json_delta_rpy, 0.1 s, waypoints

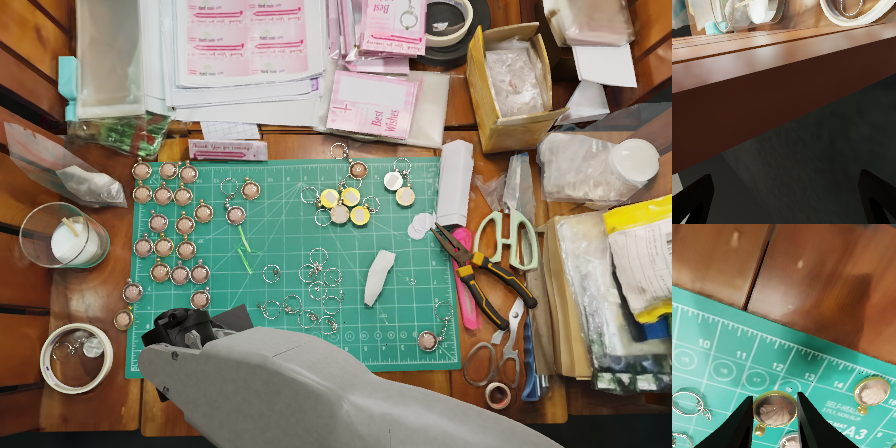R 436 -103 40, 0 1 -100, -37 93 1, 26. L 365 232 146, 79 -3 -62, -62 2 -79, 89. Camera 442 -233 744, 21 -2 -98, -2 -100 2

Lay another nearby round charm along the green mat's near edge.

{"right": {"position": {"x": -11.6, "y": -19.7, "z": -15.2}, "rotation": {"roll": -0.4, "pitch": -0.2, "yaw": -2.2}, "grip": 0.22}}
